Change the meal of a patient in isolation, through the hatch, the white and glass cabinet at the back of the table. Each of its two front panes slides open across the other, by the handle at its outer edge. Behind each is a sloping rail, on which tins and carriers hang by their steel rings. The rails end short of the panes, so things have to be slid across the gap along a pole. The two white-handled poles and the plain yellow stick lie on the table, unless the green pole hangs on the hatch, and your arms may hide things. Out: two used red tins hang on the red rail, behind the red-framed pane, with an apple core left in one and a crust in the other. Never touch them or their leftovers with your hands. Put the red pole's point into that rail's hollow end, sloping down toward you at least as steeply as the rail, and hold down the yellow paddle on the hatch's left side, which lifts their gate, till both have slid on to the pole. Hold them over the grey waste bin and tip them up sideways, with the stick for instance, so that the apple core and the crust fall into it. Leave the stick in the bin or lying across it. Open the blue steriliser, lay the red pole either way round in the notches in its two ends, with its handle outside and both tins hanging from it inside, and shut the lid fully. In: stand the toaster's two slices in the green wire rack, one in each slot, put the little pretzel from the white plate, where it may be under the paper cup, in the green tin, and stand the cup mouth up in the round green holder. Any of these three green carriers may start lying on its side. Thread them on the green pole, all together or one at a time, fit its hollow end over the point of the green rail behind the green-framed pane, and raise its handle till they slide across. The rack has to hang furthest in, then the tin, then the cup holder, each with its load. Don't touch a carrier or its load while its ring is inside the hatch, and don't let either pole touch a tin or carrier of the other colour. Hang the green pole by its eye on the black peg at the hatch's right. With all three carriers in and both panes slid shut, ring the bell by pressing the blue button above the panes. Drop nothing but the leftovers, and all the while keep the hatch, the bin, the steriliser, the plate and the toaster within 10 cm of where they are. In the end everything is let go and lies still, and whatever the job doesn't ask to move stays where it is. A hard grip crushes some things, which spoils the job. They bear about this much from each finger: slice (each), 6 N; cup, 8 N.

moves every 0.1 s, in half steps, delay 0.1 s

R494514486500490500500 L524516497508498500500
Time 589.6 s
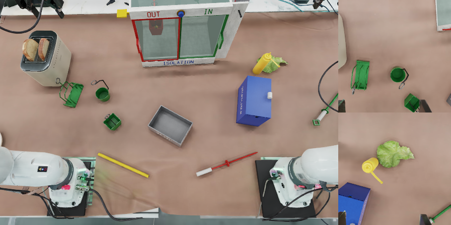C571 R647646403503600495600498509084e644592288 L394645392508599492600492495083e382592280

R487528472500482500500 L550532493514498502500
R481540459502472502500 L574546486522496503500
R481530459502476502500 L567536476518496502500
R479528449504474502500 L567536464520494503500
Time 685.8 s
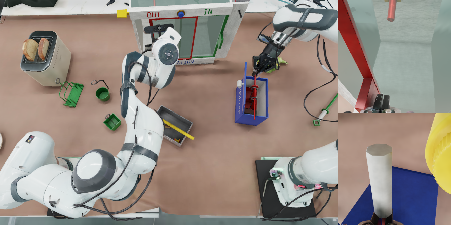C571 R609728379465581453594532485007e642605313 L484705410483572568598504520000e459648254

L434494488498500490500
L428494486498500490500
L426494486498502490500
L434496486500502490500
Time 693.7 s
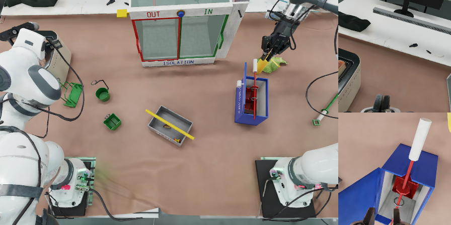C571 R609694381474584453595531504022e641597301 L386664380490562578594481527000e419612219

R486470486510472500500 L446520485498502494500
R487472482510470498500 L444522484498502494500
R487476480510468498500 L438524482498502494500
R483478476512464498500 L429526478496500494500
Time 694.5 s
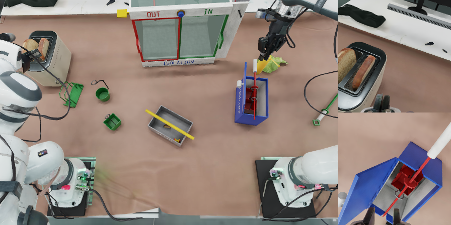C571 R602686376486589456590530531022e639594294 L366670373488564576593480532000e415610219

R487494482512472500500 L440524484496500494500
R484496484514470500500 L440528482496500494500
R484500486514468500500 L439530480494500494500
R482500484516466500500 L427534474494500494500
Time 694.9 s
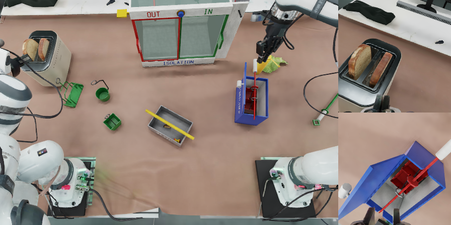C571 R599685372492590458585528543022e638593290 L355673369487566574591479535000e415609221

R486502488514472498500 L442528482494502494500
R484500486514472498500 L441530480494502496500
R484500486516470498500 L439534478492500496500e499476542
R480500483516466500500 L427540472492500496500e497474548
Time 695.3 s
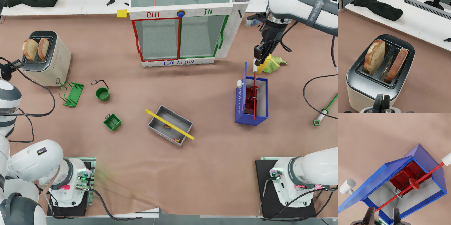C571 R596685370497592461579526555022e637592286 L346677365486568572590478537000e414607224

R486500488514472500500 L441532478492500496500
R486500486514470500533 L439534476492500496540
R484502488516468500533 L439536476492500496540
R480502485516464500532 L431540470492500496540
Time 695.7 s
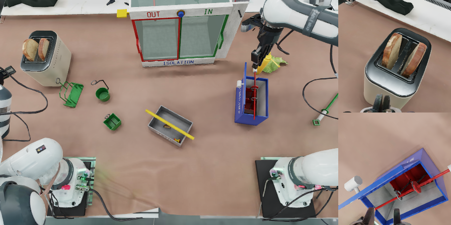C571 R594685367501594465572523565023e636591283 L337682360485570569589479540001e414605228

R484502488514472500520 L445532478494502498540
R484500486514472498508 L443536476492502498538
R484500488516470498500 L439538474490502498525
R482500486518466500500 L427542468490500498513
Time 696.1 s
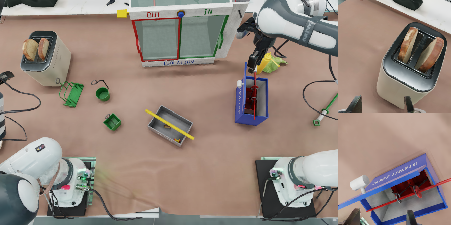C571 R590685364505595471562520576055e635590278 L328688354485573567588479543056e411601232

R484500490514472500500 L439532476492502498500
R484500486514470500500 L437534476490502498500e470470561
R484500488516468500500 L435534474490502498500e466468565
R480500485516464500500 L425540468488502496500
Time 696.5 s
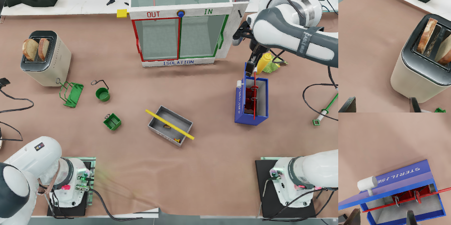C571 R587686361508597477552516584055e635589274 L320694349484576563587481546063e408598237

R486500490514472498500 L439530476492502496500
R484496488514472498500 L439534474490502496500
R482496488516468500500 L437538470490502496500
R478494485518464500500 L431542462488502496500
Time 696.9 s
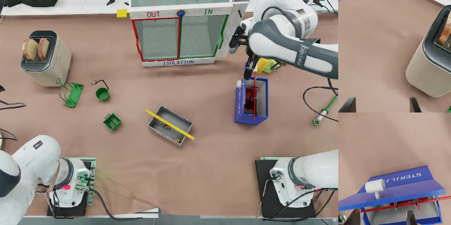C571 R584686359511598483541512591055e635589269 L312699343483579559586482548063e404595243

R484494490514472500500 L443534472492502498500
R484492488514472500500 L441536468490502498500
R482490488516468500500 L439540464490504498500
R480488487518464500500 L431544454488502498500
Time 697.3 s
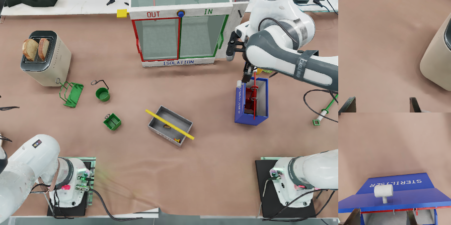C571 R581686356513599489528507596055e636589265 L305705336484583554585484551063e399593248

R484490490514472498500 L441534464490502498500
R492490494510480498500 L441538460488502498500
R498492502508488500500 L439542458488502498500
R500494508506492500500 L431548450486502498500
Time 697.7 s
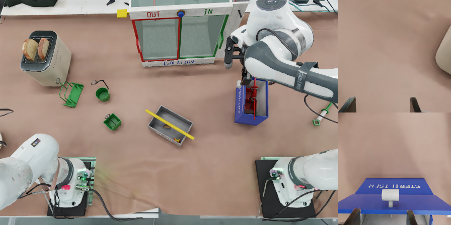C571 R578686353514599494518503598055e636589261 L298710330484585550584486552063e394591252

R500494510506492500500 L443538460490502498500
R500494510506494500500 L439540456488502498500
R500494508504494500500 L437544452488502498500
R500496504 L432548442486502498500
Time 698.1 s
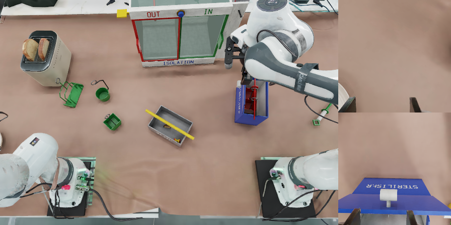C571 R578685354514599497516501599055e636589260 L291716322485589544583488554063e387590257

L443540454490502500500
L443542450488502498500
L443542446486502498500
L438546436484502498500
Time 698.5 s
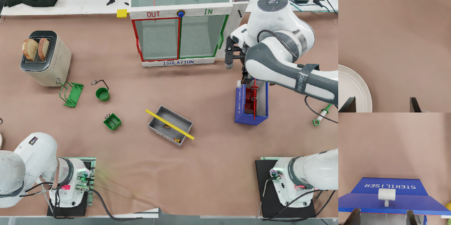C571 R578685354514599498514500599055e637589260 L285722314485591538583490555063e379590261

L447536451488502498500
L447538447488500498500
L448540441486500498500
L448542433484500498500
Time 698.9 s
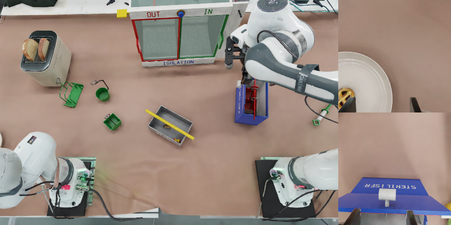C571 R578685354514599498514500599055e637589260 L279727306486594531583494556063e373590263

L454536443488500498500
L457532451488498496500
L461528459490500496500
L465526463492498498500
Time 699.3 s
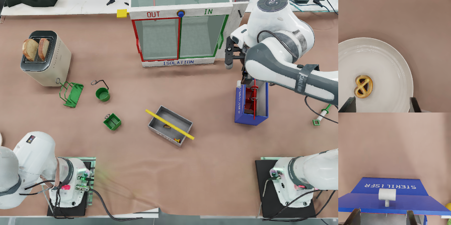C571 R578685354514599498514500599055e637589260 L274731297487596525583497556063e367591265

L467524465492498498500
L473522469494498498500
L475518473494498498500
L477516477
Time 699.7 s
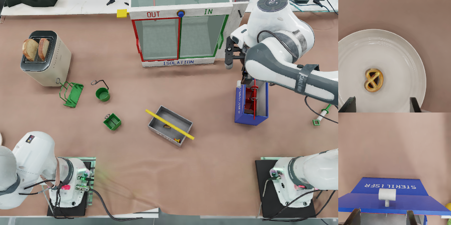C571 R578685354514599498514500599055e637589260 L271734293487597521583499556063e363592265

L477514477496498498500
L479514477496500498500
L477514477496500498500
L480514483
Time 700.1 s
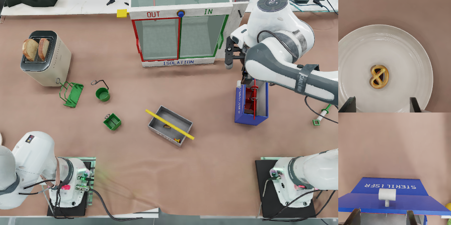C571 R578685354514599498514500599055e637589260 L270735290487597519583500556063e361592266

L482512488
L486510492
L486508492
L486506492
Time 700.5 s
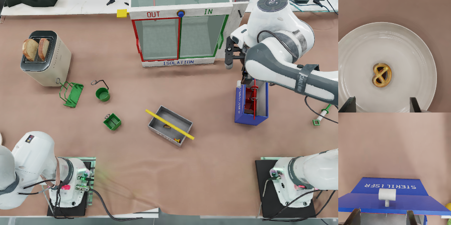C571 R578685354514599498514500599055e637589260 L269736289488597519583500556063e360592266

L486506492
L488506494
L492506496
L498504500
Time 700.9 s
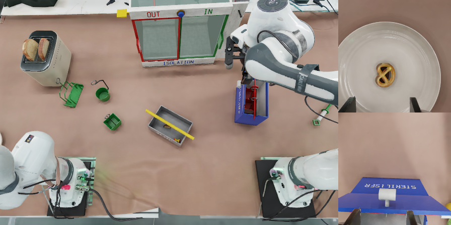C571 R578685354514599498514500599055e637589260 L268736288487598518582500557063e359593266

hold
hold
L504496502
L504496502
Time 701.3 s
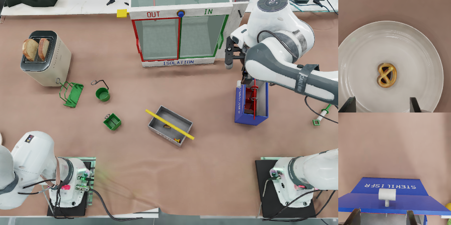C571 R578685354514599498514500599055e637589260 L267737288488598518582500557063e357593267

L504496502
L504496502
L504496502
L504496502
L502496502
R496530500 L496518510500504500500
R492560502 L488542518500506500500
R490578502 L483558524500508500500
R494584502 L473582531500508500500
R498580502 L465598533500506500500
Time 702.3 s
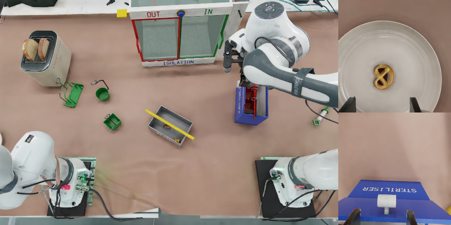C571 R578691354513599499514500599055e636589261 L268740290489598518585499553063e355594268

R498556504 L469584525
R498538504 L472574517
R498526504 L476562511
R498520504 L480546507
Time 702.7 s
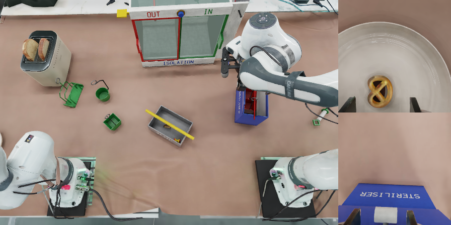C571 R578699354514599498514500599055e635589264 L265750294491598518587498550063e344599272

R500520504 L484538506
R498518504 L488530504
R498516504 L490526502
R496512504 L492522502
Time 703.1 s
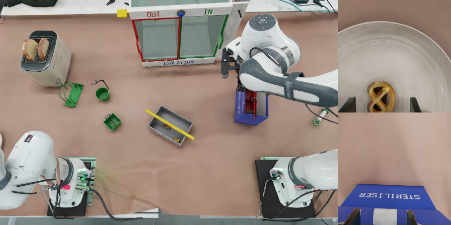C571 R578700354513599498513500599055e635589264 L264754294492598518587498549063e340601273

R496512504 L492518500
R496510504500502500460 L492516500
R496510504500502500460 L492514500
R498510502500502500460 L492514500
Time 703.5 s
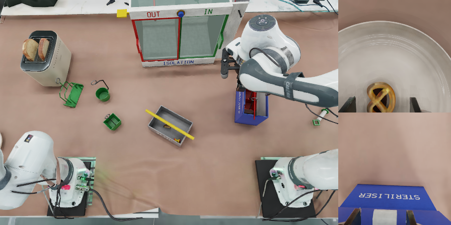C571 R578700354513599498514500599047e635589264 L264755295491598518587498550063e339602274

R498508502500502500461 L494514500
R498506502500502500472 L496510500
R498506502500502500472 L498506500
R498506502500500500472
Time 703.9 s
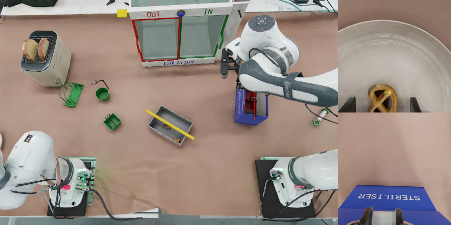C571 R578701354514599498514500599028e635589265 L263757295490598518586499551063e338603274

R498506500
R498506500 L500496500
R498506500 L502496500
R498506500 L502496500
R498506500 L502496500
R498506502 L502496500
R498506500 L502496500500502500460
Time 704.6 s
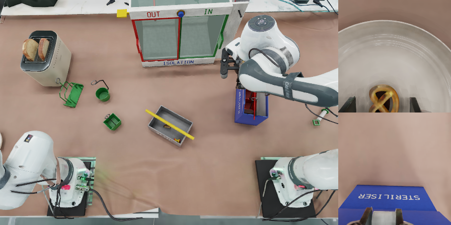C571 R578701354514599498515500599028e635589265 L263757295490598518586499551063e337603274

R498506500 L502496500500502500460
R498506500 L502496500500502500460
R498506500 L502496500500500500460
R498506500 L502496500500500500464
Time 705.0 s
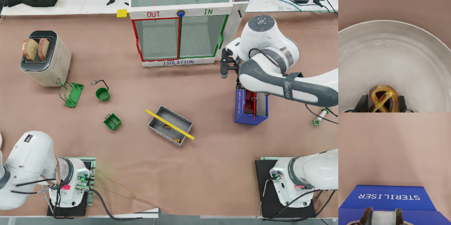C571 R578701354514599498515500599028e635589265 L263757295490598518586499551036e337603274

R498506500 L502496500500500500464
R498506500 L502496500500500500464
R498506500 L502496500
R498506500 L502496500
R498506500 L504498500
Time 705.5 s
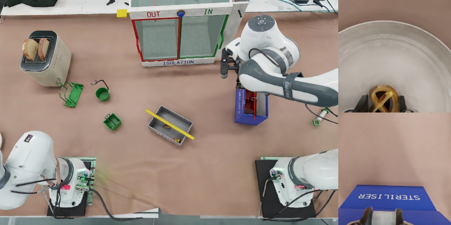C571 R578701354514599498515500599028e635589265 L262757295490598518586500551036e337603274

R498506502 L504498500
R526494497500500502490 L504500500
R552480493500500504490 L506500498
R554480493 L506500498
R580476486500500508490 L506500498
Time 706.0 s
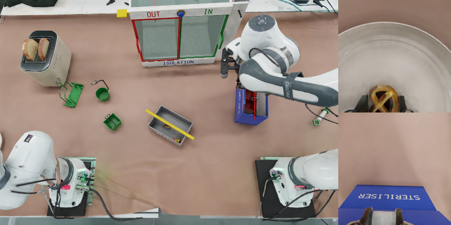C571 R578701355514599498515500599028e635589265 L262757295489598518586500551036e337603274

R603476479500498510490 L504500500
R593478477500496508490
R605492471500494508490 L502470500
R607504467500494510490 L502442500
